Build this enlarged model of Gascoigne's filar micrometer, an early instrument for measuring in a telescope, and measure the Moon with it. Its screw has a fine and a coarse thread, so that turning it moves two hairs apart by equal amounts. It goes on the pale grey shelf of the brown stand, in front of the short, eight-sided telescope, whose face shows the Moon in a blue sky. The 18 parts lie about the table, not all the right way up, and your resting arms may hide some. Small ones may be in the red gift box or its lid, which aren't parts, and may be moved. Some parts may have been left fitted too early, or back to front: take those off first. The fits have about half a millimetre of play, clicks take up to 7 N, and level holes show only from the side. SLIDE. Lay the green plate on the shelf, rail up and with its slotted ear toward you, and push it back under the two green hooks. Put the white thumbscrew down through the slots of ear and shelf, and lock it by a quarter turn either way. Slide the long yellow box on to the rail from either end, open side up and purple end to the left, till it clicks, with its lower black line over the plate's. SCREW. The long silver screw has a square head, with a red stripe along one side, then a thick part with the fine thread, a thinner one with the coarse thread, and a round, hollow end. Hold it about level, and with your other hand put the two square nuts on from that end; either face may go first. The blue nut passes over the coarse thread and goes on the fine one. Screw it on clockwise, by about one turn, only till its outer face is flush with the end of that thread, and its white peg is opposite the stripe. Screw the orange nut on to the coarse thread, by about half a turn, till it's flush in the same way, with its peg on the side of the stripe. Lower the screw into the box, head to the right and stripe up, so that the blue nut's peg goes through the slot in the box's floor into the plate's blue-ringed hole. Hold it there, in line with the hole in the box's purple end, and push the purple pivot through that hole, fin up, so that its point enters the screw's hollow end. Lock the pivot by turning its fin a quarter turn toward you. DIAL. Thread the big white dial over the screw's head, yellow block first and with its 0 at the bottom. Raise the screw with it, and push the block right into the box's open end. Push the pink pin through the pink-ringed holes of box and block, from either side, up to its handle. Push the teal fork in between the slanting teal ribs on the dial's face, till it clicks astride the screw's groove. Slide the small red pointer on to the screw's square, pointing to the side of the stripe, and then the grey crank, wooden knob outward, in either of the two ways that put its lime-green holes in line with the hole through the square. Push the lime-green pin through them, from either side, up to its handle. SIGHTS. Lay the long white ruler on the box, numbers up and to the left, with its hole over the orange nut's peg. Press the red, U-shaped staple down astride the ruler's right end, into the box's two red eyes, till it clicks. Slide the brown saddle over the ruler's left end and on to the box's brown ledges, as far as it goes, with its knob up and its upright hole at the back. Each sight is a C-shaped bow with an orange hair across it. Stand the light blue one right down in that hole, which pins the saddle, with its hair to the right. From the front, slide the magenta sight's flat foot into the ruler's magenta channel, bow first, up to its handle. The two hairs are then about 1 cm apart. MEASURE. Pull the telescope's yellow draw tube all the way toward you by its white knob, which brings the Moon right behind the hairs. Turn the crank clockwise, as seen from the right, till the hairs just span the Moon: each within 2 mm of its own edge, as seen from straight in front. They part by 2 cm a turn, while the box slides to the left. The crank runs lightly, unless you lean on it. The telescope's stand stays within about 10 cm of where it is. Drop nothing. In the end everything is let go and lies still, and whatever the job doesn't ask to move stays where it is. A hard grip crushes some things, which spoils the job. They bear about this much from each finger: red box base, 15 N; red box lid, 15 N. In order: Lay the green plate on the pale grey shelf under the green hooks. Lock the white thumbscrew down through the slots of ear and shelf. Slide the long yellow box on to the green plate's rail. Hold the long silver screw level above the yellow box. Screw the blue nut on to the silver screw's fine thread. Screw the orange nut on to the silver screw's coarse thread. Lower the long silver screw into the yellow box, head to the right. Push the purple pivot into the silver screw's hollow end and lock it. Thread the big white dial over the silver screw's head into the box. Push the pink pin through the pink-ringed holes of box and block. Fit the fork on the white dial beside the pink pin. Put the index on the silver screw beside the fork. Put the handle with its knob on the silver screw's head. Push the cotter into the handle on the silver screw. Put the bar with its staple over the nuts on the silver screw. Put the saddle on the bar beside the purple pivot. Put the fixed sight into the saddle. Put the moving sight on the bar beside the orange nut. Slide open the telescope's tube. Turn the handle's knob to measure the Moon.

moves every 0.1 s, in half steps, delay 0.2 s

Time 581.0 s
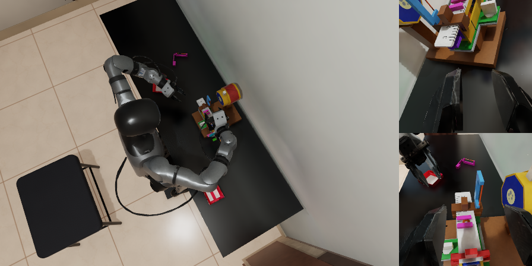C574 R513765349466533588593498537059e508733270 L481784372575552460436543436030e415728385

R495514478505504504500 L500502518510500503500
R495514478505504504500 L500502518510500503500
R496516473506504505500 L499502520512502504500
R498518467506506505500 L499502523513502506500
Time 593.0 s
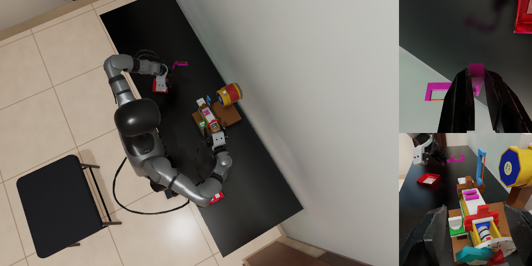C574 R513771335474521594596499526059e504738258 L465797413541585534409534525014e415725384

L492498440482512480490
L492500434480512481490
L494496428478514477490
L491496441482510480490e488494490
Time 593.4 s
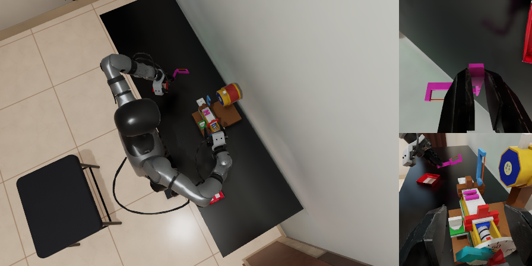C574 R513771335474521594596499526059e504738258 L466795401557580519419550529014e415719381

L495496437481512479490e485502496
L497496428479516478490
L490506440482512488490
L502498440481514482490
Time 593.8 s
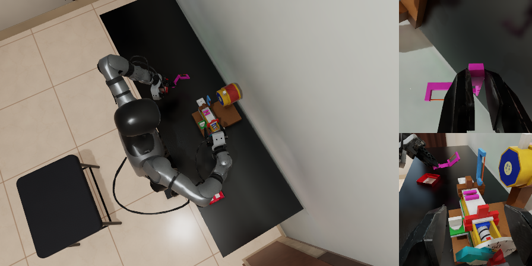C574 R513771335474521594596499526059e504738258 L467792391568572508429564530014e414718379

L510494434479516478490
L519490420474522471490
L523488418474522469490
L526488421474522469490
